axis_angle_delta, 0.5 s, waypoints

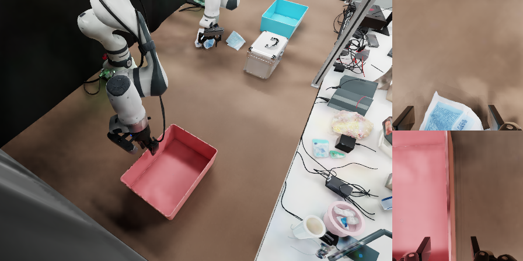R 464 -882 103, 9 0 -100, -99 7 -9, 52. L 279 -24 18, -1 0 -100, -73 -68 1, 88. Camera 847 -1152 867, -29 49 -82, 86 52 1

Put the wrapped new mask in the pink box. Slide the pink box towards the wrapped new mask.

right position: 0.0 -0.1 -0.1; rotation: -0.10 0.09 0.99 0.5; gripper: 1.0
left position: 0.0 0.0 0.1; rotation: 0.08 -0.77 -0.64 0.4; gripper: 4.5
